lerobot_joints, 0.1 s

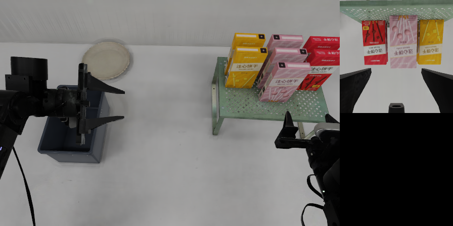R joints -1 49 48 -11 2 0, 338 -313 278, 97 -3 -23, 4 100 1, 88. L joints -3 88 92 -53 74 -105, 327 117 330, 13 -97 -22, -91 -2 -41, 50. Camera 62 -6 784, 48 3 -88, 4 -100 -1
{"right_j1.pos": -0.6, "right_j2.pos": 48.6, "right_j3.pos": 48.4, "right_j4.pos": -10.5, "right_j5.pos": 1.8, "right_j6.pos": 0.5, "right_grip.pos": 99, "left_j1.pos": -3.2, "left_j2.pos": 87.8, "left_j3.pos": 92.4, "left_j4.pos": -53.4, "left_j5.pos": 74.0, "left_j6.pos": -105.1, "left_grip.pos": 56}

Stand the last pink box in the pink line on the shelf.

{"right_j1.pos": -3.2, "right_j2.pos": 43.3, "right_j3.pos": 46.7, "right_j4.pos": -15.4, "right_j5.pos": -1.5, "right_j6.pos": -0.6, "right_grip.pos": 100, "left_j1.pos": -3.2, "left_j2.pos": 87.8, "left_j3.pos": 92.4, "left_j4.pos": -53.4, "left_j5.pos": 74.0, "left_j6.pos": -105.1, "left_grip.pos": 57}
